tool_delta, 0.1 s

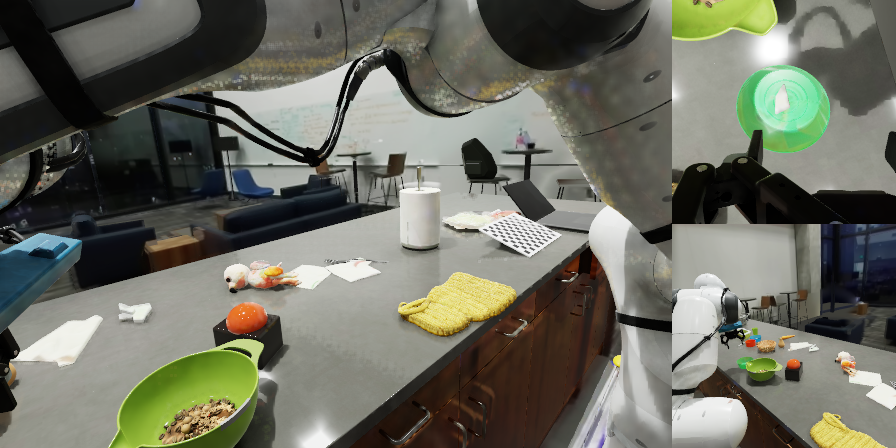R -344 244 234, -5 99 11, 25 12 -96, 88. Camera 410, -2 23 97, 100 7 0

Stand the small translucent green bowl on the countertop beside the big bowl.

R508503489497502498500
